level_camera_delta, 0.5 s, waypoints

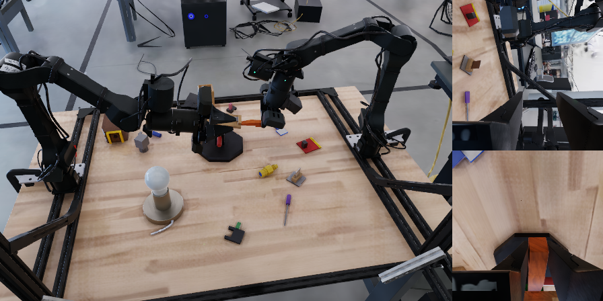R 117 623 788, -26 96 1, -2 1 -100, 16. L 9 495 620, 98 17 11, 19 -97 -14, 30. Camera 726, 0 69 73, 100 0 0

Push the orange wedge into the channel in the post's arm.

R487500500500500500484 L500500500500500500501
